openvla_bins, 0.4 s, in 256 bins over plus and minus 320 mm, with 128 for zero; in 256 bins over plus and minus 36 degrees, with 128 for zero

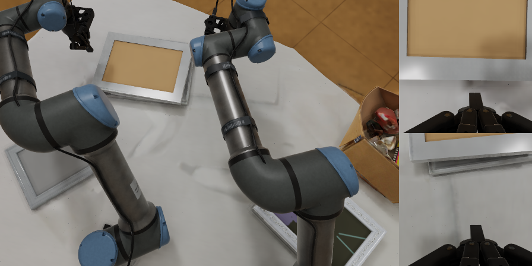R 75 -252 1099, -22 34 91, 23 -89 39, 1. L -420 -319 1178, 19 44 88, -16 90 -41, 1. Camera 1148, 0 -31 -95

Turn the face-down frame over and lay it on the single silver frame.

97 126 145 126 123 117 1 128 128 128 128 128 128 1
